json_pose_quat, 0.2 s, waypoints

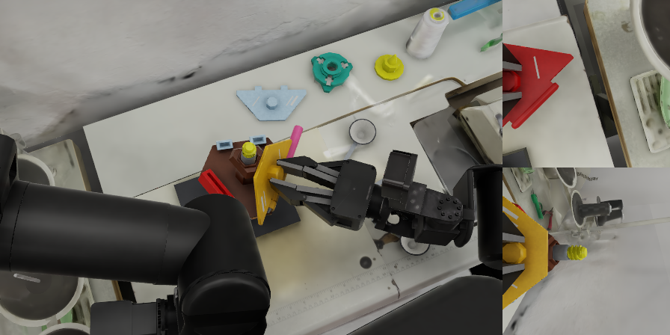R 320 -77 200, 67 72 -16, 73 -68 -1, 22. L 199 117 87, 5 17 -98, 95 -31 0, 22. Camera 148 47 799, 32 -14 -94, -39 -92 0
{"right": {"position": [0.320, -0.077, 0.200], "rotation": [0.260, -0.700, -0.303, -0.592], "gripper": 0.022}, "left": {"position": [0.199, 0.117, 0.087], "rotation": [0.051, -0.805, -0.587, -0.072], "gripper": 0.022}}

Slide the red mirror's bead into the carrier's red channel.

{"right": {"rotation": [0.261, -0.700, -0.303, -0.592], "gripper": 0.000}, "left": {"position": [0.215, 0.098, 0.126], "rotation": [0.004, -0.746, -0.666, 0.016], "gripper": 0.000}}
